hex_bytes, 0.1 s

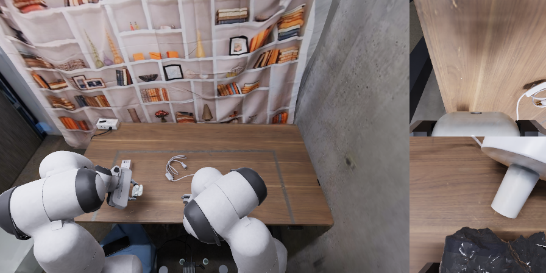R -1 1063 510, 3 97 25, 100 -2 -4, 43. L -343 986 531, 71 70 7, -9 0 100, 60. Camera 1141, 0 74 67, 100 0 0

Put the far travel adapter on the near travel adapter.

7C887B7F68068097FF7A680080080080080080043E
